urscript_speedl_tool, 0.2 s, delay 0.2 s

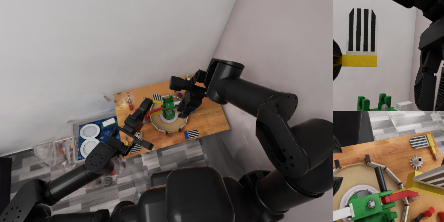R 59 711 224, -38 88 -30, -2 32 95, 31. L -88 659 262, 51 -1 86, 6 100 -3, 10. Camera 908, -1 95 31, 100 1 0

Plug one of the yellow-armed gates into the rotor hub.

speedl(in_tool([0.218, -0.003, -0.150, -0.70, 0.65, 0.15]), a=5) # right
rq_move(171) # right
speedl(in_tool([0.000, 0.000, 0.000, 0.00, 0.00, 0.00]), a=5) # left
rq_move(255) # left
